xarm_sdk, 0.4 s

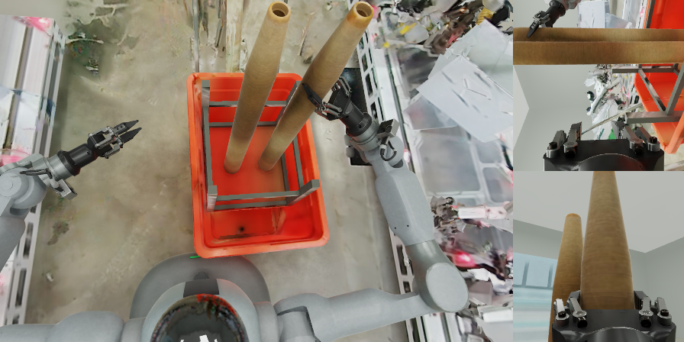R 556 -245 954, 44 79 43, 87 -50 2, 67. L 515 173 746, 56 -83 0, 0 0 -100, 43. Camera 153 1 1533, 29 -17 -94, -5 -98 17
right.set_servo_cartesian([556.0, -244.9, 953.6, 2.4, -64.3, -122.0])
right.set_gripper_position(590)
left.set_servo_cartesian([514.8, 173.3, 745.9, -90.1, -0.1, -145.8])
left.set_gripper_position(378)

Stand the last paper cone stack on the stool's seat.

right.set_servo_cartesian([556.1, -244.8, 938.8, 1.6, -64.5, -121.2])
right.set_gripper_position(230)
left.set_servo_cartesian([514.7, 173.1, 746.1, -90.2, -0.1, -145.9])
left.set_gripper_position(381)
